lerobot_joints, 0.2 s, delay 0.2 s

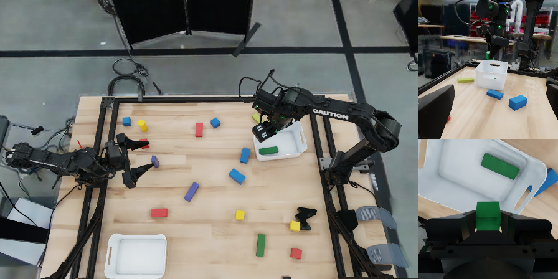R joints -30 88 67 -64 7 29, 156 -224 140, 16 2 -99, -51 86 -6, 30. L joints -12 3 0 5 -28 -3, 33 221 205, 28 -96 1, -96 -28 7, 79. Camera -314 2 1072, 42 1 -91, 0 -100 -2
{"right_j1.pos": -29.6, "right_j2.pos": 87.9, "right_j3.pos": 67.4, "right_j4.pos": -64.3, "right_j5.pos": 7.3, "right_j6.pos": 29.4, "right_grip.pos": 37, "left_j1.pos": -11.9, "left_j2.pos": 3.1, "left_j3.pos": -0.1, "left_j4.pos": 4.5, "left_j5.pos": -27.8, "left_j6.pos": -3.4, "left_grip.pos": 100}

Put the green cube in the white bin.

{"right_j1.pos": -36.2, "right_j2.pos": 84.9, "right_j3.pos": 60.7, "right_j4.pos": -63.3, "right_j5.pos": 8.4, "right_j6.pos": 31.6, "right_grip.pos": 16, "left_j1.pos": -11.9, "left_j2.pos": 3.1, "left_j3.pos": -0.1, "left_j4.pos": 4.5, "left_j5.pos": -27.8, "left_j6.pos": -3.4, "left_grip.pos": 100}
